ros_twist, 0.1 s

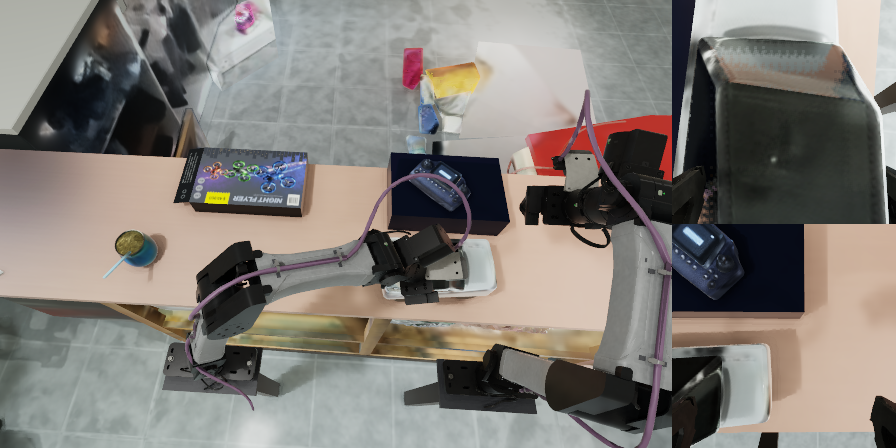R 281 -355 310, 47 -1 -88, 0 -100 2, 89. L 199 -159 146, 23 -52 -83, -97 -12 -19, 85. Camera -86 30 909, 46 2 -89, 6 -100 1

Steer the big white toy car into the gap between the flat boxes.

right_twist: {linear: {x: 0.000, y: 0.000, z: 0.000}, angular: {x: 0.00, y: 0.00, z: 0.00}}
right_gripper: {position: 0.089}
left_twist: {linear: {x: 0.003, y: -0.008, z: 0.006}, angular: {x: -0.01, y: -0.02, z: 0.04}}
left_gripper: {position: 0.085}
